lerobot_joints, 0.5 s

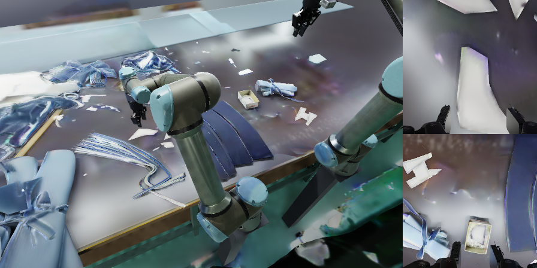R joints 85 -97 68 -70 -90 -4, 441 -200 527, 14 0 -99, 1 100 0, 32. L joints 100 -55 80 -115 -90 -42, 664 553 89, -1 0 -100, -80 60 1, 59. Camera -227 612 888, 61 -30 -74, -44 -90 0
{"right_j1.pos": 85.4, "right_j2.pos": -97.0, "right_j3.pos": 68.4, "right_j4.pos": -69.9, "right_j5.pos": -89.8, "right_j6.pos": -3.6, "right_grip.pos": 36, "left_j1.pos": 100.2, "left_j2.pos": -55.1, "left_j3.pos": 79.5, "left_j4.pos": -114.8, "left_j5.pos": -90.4, "left_j6.pos": -42.0, "left_grip.pos": 67}

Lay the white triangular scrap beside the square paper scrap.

{"right_j1.pos": 85.4, "right_j2.pos": -97.0, "right_j3.pos": 68.4, "right_j4.pos": -69.9, "right_j5.pos": -89.8, "right_j6.pos": -3.6, "right_grip.pos": 37, "left_j1.pos": 98.9, "left_j2.pos": -52.4, "left_j3.pos": 87.1, "left_j4.pos": -125.2, "left_j5.pos": -90.4, "left_j6.pos": -43.4, "left_grip.pos": 68}
